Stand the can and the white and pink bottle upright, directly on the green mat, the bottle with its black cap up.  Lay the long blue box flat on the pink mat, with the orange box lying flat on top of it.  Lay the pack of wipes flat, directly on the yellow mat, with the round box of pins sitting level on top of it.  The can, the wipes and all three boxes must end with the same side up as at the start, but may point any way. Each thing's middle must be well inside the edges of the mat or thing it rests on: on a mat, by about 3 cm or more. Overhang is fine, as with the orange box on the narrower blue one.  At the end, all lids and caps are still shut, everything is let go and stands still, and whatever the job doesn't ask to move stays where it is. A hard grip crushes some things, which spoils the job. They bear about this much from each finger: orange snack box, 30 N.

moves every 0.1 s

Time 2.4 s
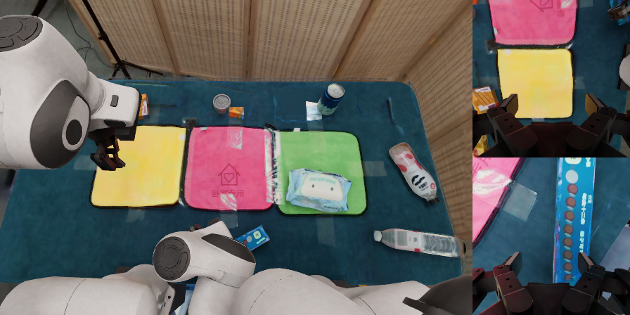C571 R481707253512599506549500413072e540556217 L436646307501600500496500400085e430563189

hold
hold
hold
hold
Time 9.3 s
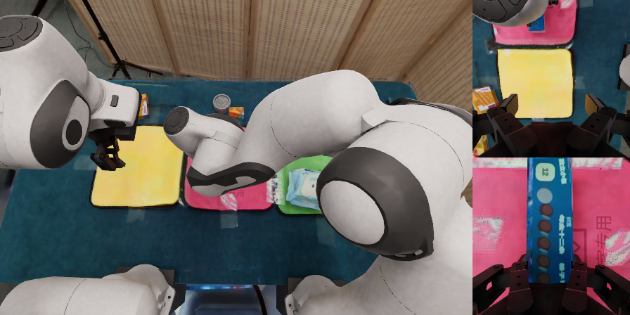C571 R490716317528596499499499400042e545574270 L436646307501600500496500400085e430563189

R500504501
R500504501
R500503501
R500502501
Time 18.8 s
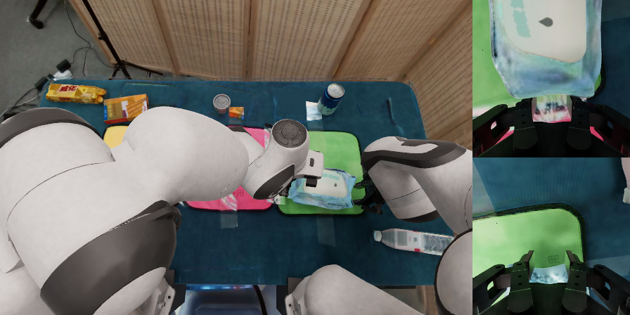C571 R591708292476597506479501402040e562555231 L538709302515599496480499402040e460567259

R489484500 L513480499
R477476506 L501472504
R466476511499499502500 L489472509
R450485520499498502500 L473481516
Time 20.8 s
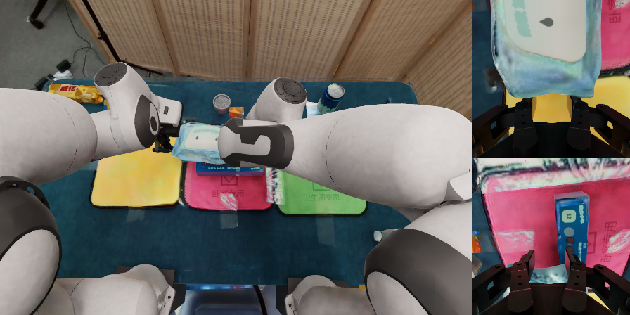C571 R501698326475597502490500401040e551560247 L447698331516599499490500400040e434557247

R435500498 L458498495
R435500495500498501500 L459498493500499498500
R435499493 L459498490500498499500
R435499490500498501500 L459498488
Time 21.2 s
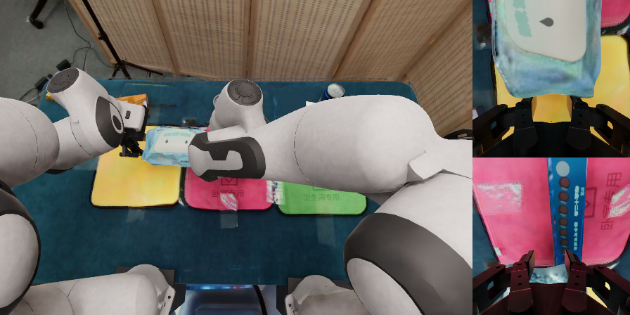C571 R479698324475597501492499400040e546563253 L425698328517599499493500400040e429556245

R435499489 L458498488
R435500489500498502500 L458500487500499498500
R436502490 L459502487
R439512491500498501500e471518518 L462513488499499499500
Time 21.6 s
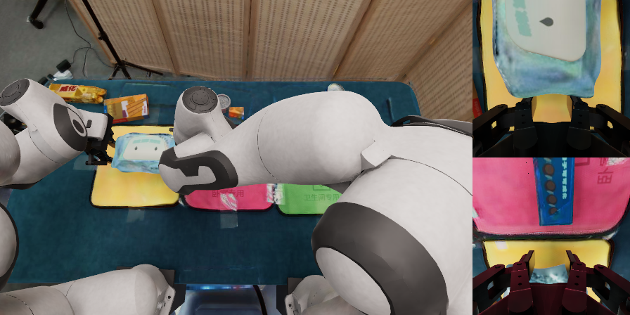C571 R460699320474597500494499400040e540566258 L405698323517599500495501400040e426556243

R442520491501498501500e467522518 L465522490499499499500
R455529494 L478533495
R468532497 L491536499
R483528500 L506532503
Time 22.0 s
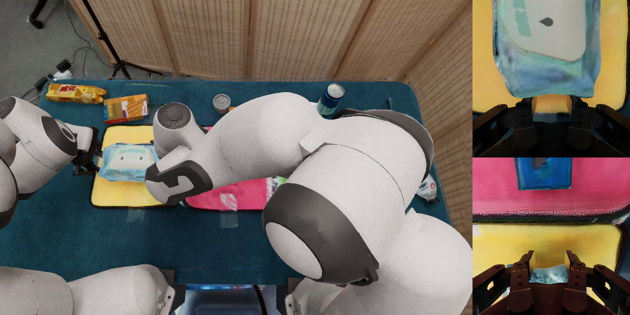C571 R446712317475597500496499400040e529575265 L391711319516599500496500400040e420560255

R486521500 L509525503
R486511500 L509515503
R486507499 L509511502
R487503499 L510506502
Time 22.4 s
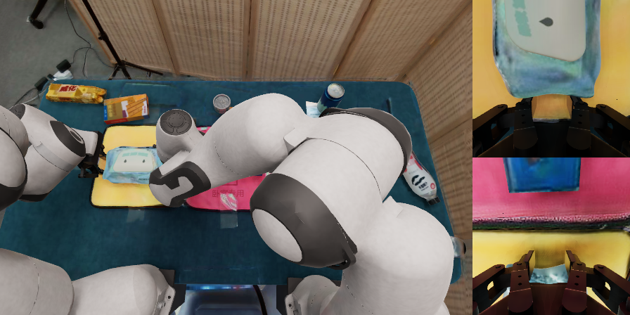C571 R446718317475597500496499400040e527579269 L391717319516599500496500400040e418563261

R487500499 L510503502
R487498499 L511501502
R487498499 L511501502
R487498499 L510501501
R487498499 L510501501
R487498498 L510501501
R488498498 L511501501
R494498499 L505501501
R501499499 L499500500
R506497499 L494499500
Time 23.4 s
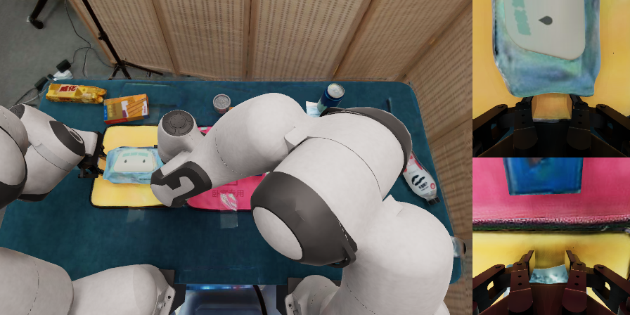C571 R446718318474597501496499400040e528579269 L390717319517599500496500400040e418563261

R510496499 L489498501
R508485499 L490487501
R504475498 L494477500
R501458503 L496459504
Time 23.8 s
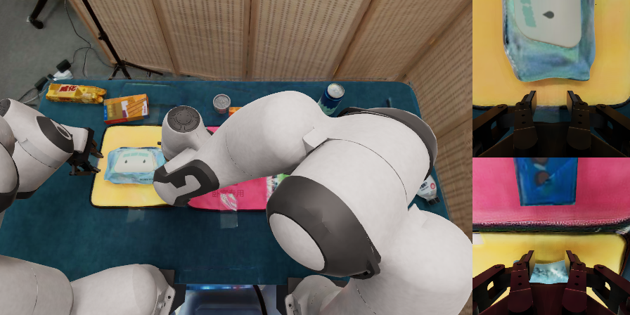C571 R449710318474596501496500400040e532575266 L387710320518598500496501400040e418562257

R501449508 L495451507
R491464530499497502500 L490465528499497500500
R480485547499494505500 L487484548499494500500
R471506560498494507500 L486506562499493500494
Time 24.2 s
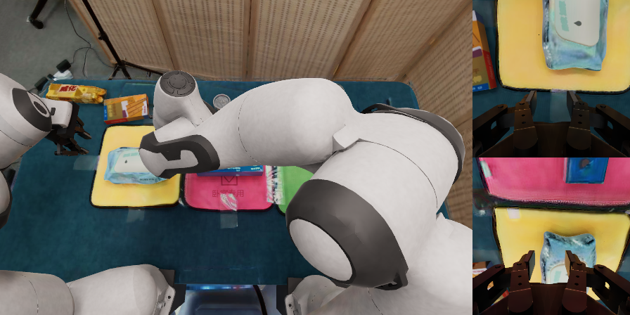C571 R445697332469595500501500400040e535574266 L383698333517599501502500400039e419561254

R473511559498495506500 L489511562499493499494
R472506555499494505500 L488510559500493499492
R471504555499494505500 L487510559500492499500
R472509557499494505500 L490517553500493500494
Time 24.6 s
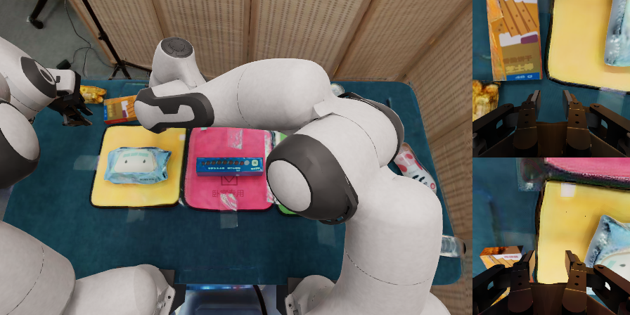C571 R435700355462592496509499400040e532592281 L378702357517599502513500401029e415570271

R472511558499494506500 L491522546500496500500
R474515551499495505500 L495522527
R477518546499496504500 L497520513
R485521527 L500511501
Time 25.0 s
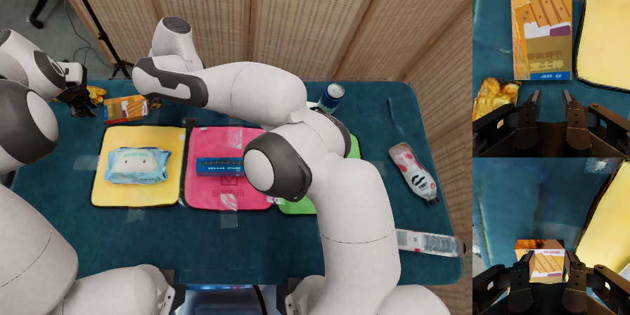C571 R426706375456589492516499401040e526615290 L376710366517599502515500401028e413579281

R491521513 L500503502
R497512502
R499503502
hold
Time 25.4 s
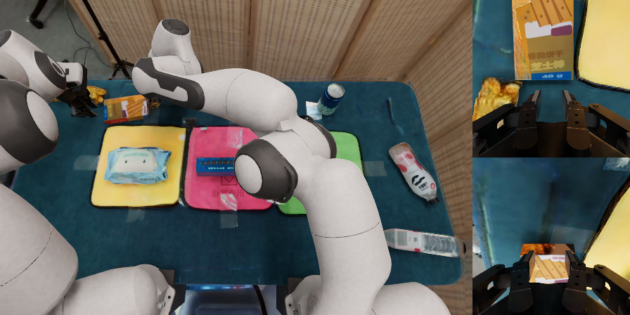C571 R425710377456589492516499401040e523622291 L376710367517599503515500401028e412579281

R500502499
R500503499
R500502500
hold
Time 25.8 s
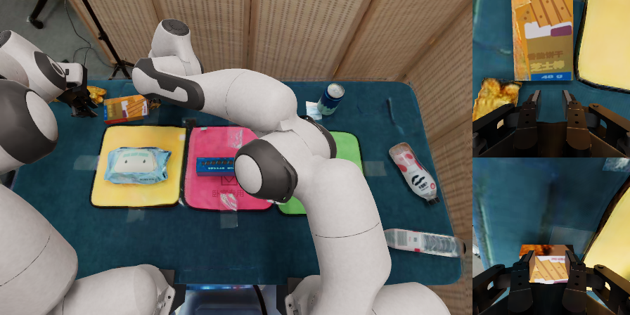C571 R425710377456590492516499401040e523622291 L377710367517598503515500401028e412579281

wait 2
R500504500 L499504500
R500507500 L499508499
R499509500 L500510498
R499509500 L501509499
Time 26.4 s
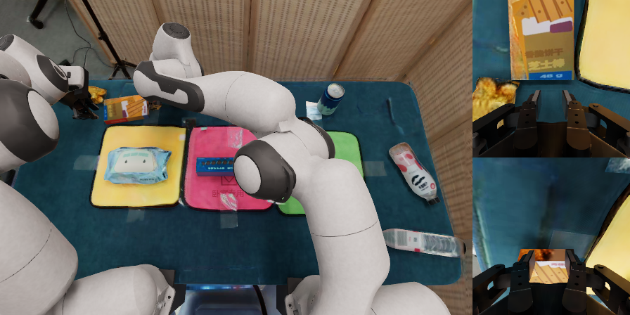C571 R425713377456590492516499401040e523624291 L376713366517598503515500401028e412581282

R498507500 L503507500
R497507500 L504508500
R497507500 L504508500
R497508500 L504508500
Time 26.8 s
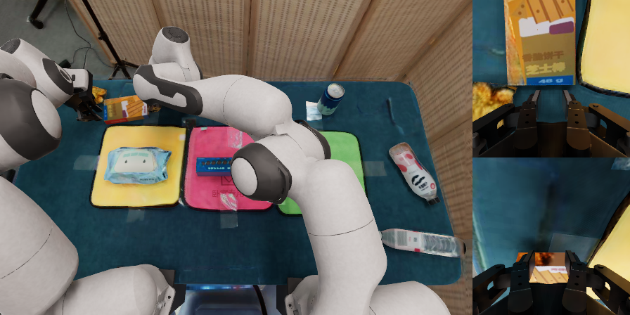C571 R424716376456590492516499401040e521627290 L378717367517598503515500401028e412582283

R497507500 L505505501
R496506500 L508504501
R494505499 L506501501
R493504499 L502500500
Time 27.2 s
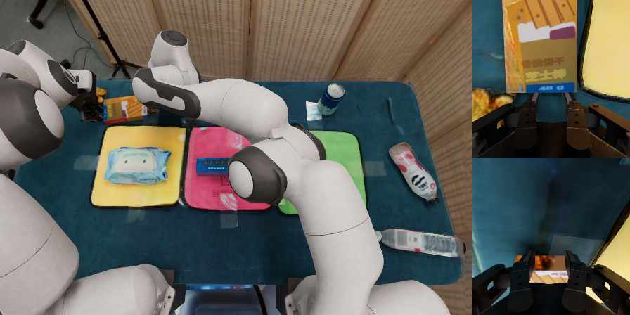C571 R422719376456590492516499401040e520630290 L380718367517598503515501401028e412582284

R493502498 L503500500
R493500498 L505500500
R493498497 L508500501
R491498497 L510500501
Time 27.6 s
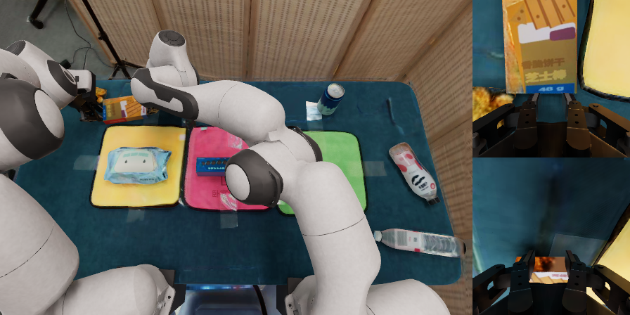C571 R421719377457590493516499401040e519631290 L379718367517599503515501401028e412582284

R491498497 L510500501
R492498497 L510500500
R492498496 L510500500
R492498496 L510500500
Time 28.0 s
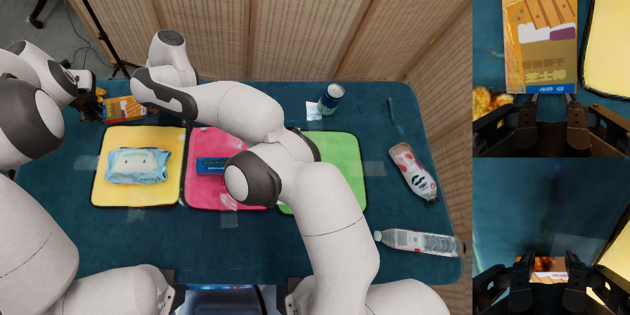C571 R421719377457590492516499401040e518632289 L379718367516599504516501401028e412582284

R492498496 L510500500
R492498496 L510500500
R492498496 L510500500
R492498496 L510500500
R493490496 L509492500
R495482497 L508484499
R495471496 L508473499
R495468495 L508470498
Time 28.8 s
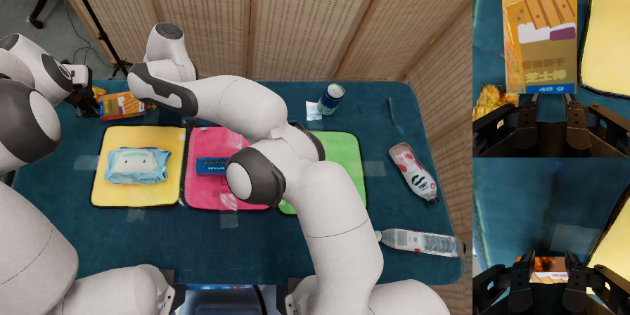C571 R421712377457590493516500401040e519628289 L379711368516599504515501401028e413579282

R494481495 L508482498
R494494496 L508495498
R494502496 L508503498
R494499497 L507501500
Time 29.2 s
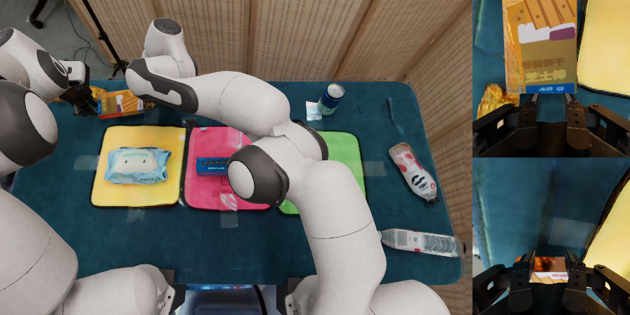C571 R421710376458590492516499401040e520625289 L379708367517599503515501401028e413577280

R494496498 L507499501
R494496497 L507499500
R494497497 L508500500
R494497497 L508500500
R499492497 L513494500
R504487497500499501500 L518489499
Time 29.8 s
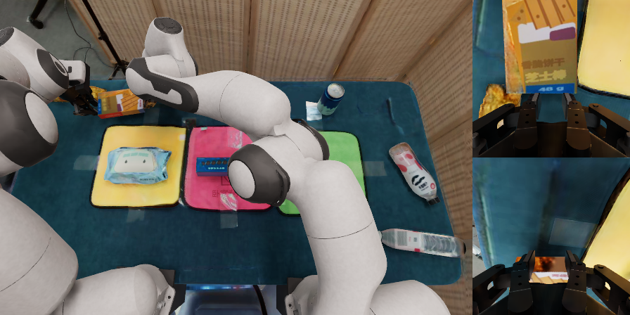C571 R422709377457590493516499401040e520624290 L379708367516599504515501401028e414577280

R518485496500500500500 L531486499
R527487494 L540488498
R541491493500502500500 L554492499499502499500
R548491493500503500500 L560493500
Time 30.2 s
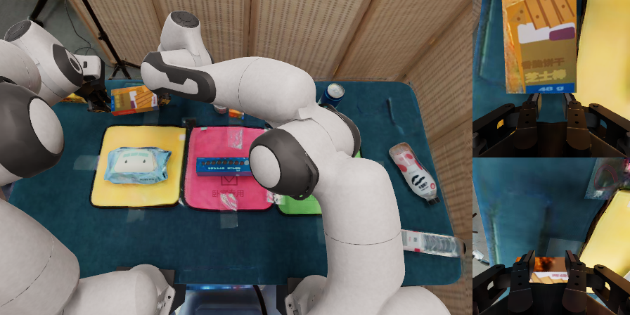C571 R438704377460591494514499401040e531609290 L396703368517598503514501401028e420573276

R552491489500503499500 L565493496499503499500
R552491486500502499500 L564493493
R550492478500502499500 L563493484500502500500
R549492473501502500500 L562493479500502500500
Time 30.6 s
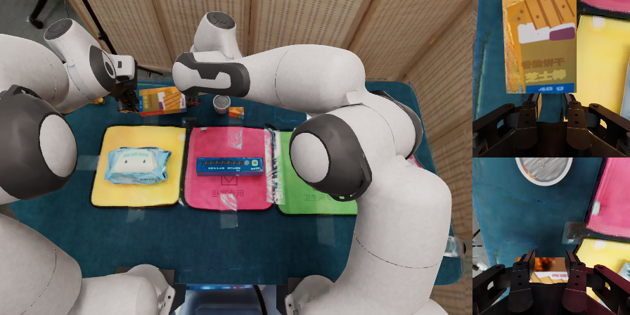C571 R459702373463593495511499401040e544595287 L417701366517598502511500401028e426569272

R546493464501502499500 L559494470500503500500
R543493460500503499500 L556494467500503500500
R540494456500503499500 L552494462500503500500
R538493454500503500500 L550494459
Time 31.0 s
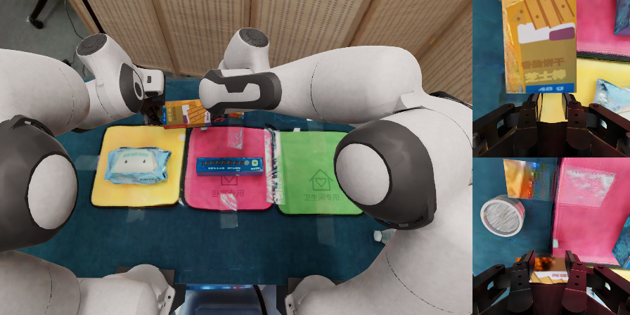C571 R483700356466594497506499400040e554577274 L440698351517599502506501400028e432562260

R536494451501503501500 L548494456500502500500
R534494450 L546495454500502500500
R533494449501502501500e501470455 L546495453500502499500
R533494449500503501500e494472451 L545495453500502499500
